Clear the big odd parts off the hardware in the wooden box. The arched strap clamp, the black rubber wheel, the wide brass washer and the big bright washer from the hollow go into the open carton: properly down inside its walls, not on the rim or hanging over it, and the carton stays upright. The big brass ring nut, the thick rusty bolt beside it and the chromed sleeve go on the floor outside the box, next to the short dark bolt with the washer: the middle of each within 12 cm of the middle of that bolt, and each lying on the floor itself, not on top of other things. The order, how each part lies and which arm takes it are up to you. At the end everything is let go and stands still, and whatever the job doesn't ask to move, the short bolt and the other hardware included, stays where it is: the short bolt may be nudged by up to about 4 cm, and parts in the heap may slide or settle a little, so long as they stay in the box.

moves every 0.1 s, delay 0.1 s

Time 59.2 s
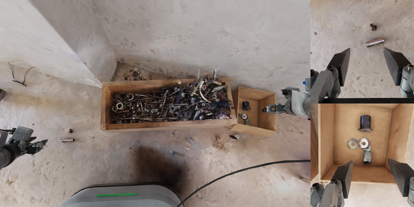C573 R636663293510598516599491493051e605535212 L382660260487595530595521475042e327544194

L565489529498523500493e510524558
L564495529498522501500
L564498530498525503500e525486607
L566497534498528504500e538476614
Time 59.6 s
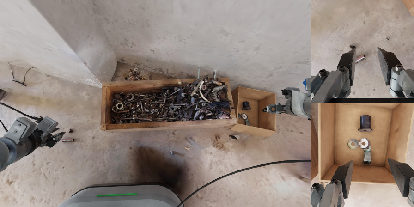C573 R636663293510598516599491493051e605535212 L407657269497596529584518449030e333551214

L563497535499527505500e550468608
L556497535500523505500
L555500529498521503500
L558499530498522502500e568461563
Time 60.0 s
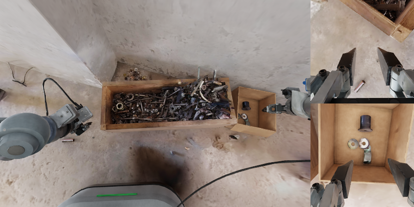C573 R636663293510598516599491493051e605535212 L435656280504597526559519421030e352542253

L555503531499522503500e573460554
L552507533500523503500
L538522527500515503500
L525533522500507502500e550504519
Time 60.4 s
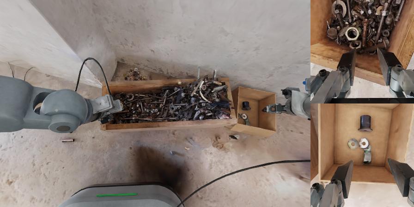C573 R636663293510598516599491493051e605535212 L459658291509597521530518406030e379531273

L512545510499502501500e541512513
L502547510
L498547506
L500544503
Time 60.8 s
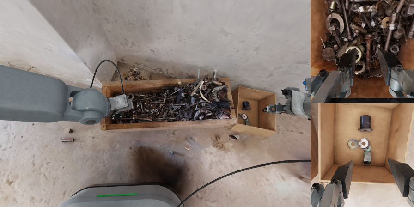C573 R636663293510598516599491493051e605535212 L465673295509597521526518405030e392536278

L499530502
L498520501
L499509502e507502501
L500503500e505498501
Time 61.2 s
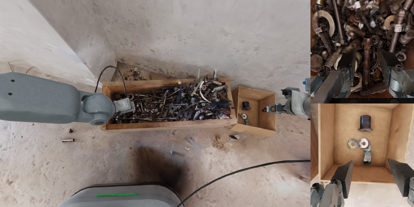C573 R636663293510598516599491493051e605535212 L465686296509597521526518405030e397545278

hold
hold
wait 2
L500503500
L500505501
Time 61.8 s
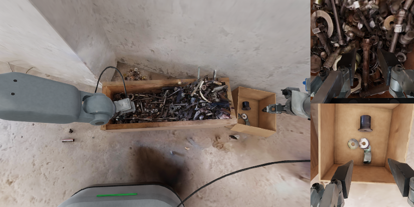C573 R636663293510598516599491493051e605535212 L465686297509597521526518405030e398545278

L500507500
L500506499
L500506499
L500506500
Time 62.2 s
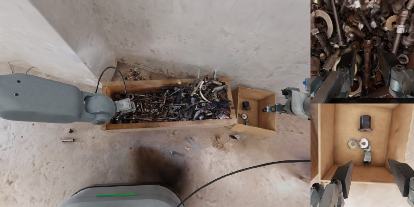C573 R636663293510598516599491493051e605535212 L465688297509597521526518405030e399546278

L500507500
L500506500
L500506500
L501506500
